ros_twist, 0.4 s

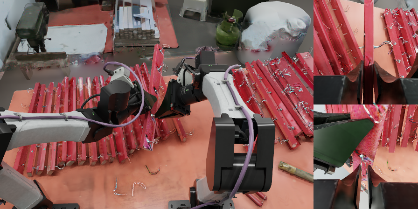R 252 -116 181, 24 73 -64, 12 -68 -73, 10. L 321 -90 175, 82 -49 -29, -23 -75 62, 15. Camera -182 -95 764, 63 -2 -78, -3 -100 0

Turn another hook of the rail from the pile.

right_twist: {linear: {x: -0.001, y: 0.001, z: 0.002}, angular: {x: 0.40, y: 1.37, z: -1.16}}
right_gripper: {position: 0.006}
left_twist: {linear: {x: 0.000, y: -0.001, z: -0.004}, angular: {x: 0.00, y: 0.01, z: -0.01}}
left_gripper: {position: 0.000}
